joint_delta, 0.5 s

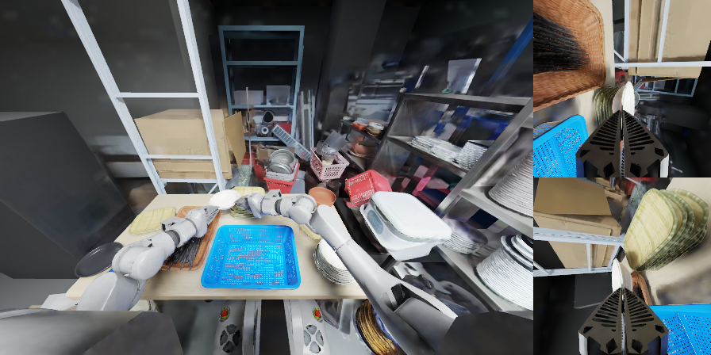R joints -60 -15 -27 -101 115 -27 -37, 410 164 198, 49 78 -39, -21 -32 -92, 2. L joints 102 10 -18 -129 -117 19 35, 377 254 190, 89 -23 -38, 39 -1 92, 2. Base. Camera -114 24 683, 84 0 -55, 0 -100 0

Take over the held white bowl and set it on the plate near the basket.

R499502500498501503496515 L501500500501501500497498 B500500500
